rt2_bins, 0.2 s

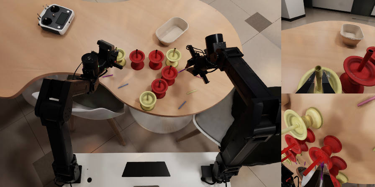R 427 -189 128, 31 42 -85, -75 -44 -50, 3. L 541 132 105, 82 -52 -24, -53 -85 3, 9. Camera -43 12 902, 41 1 -91, -1 -100 -1

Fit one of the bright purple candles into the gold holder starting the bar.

0 131 147 138 125 108 150 255 128 128 128 128 128 128 255
